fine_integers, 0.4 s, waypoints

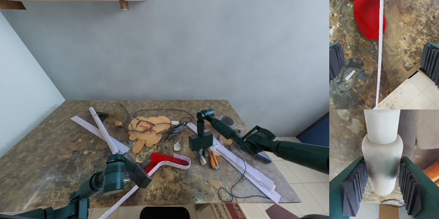R 414 -247 36, -41 -12 -91, 29 -96 -1, 32. L 267 115 134, 18 -15 -97, -68 -74 -1, 80. Base. Camera 55 1 775, 75 1 -66, 1 -100 0
41402,-24667,3624,29814,4385,-6605,3199,26687,11502,13351,28356,-11063,3469,8000,0,0,0

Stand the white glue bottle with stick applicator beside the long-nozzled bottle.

41920,-24000,7059,30776,6411,-4471,2593,26667,11517,13338,28354,-11046,3482,7996,1,0,9
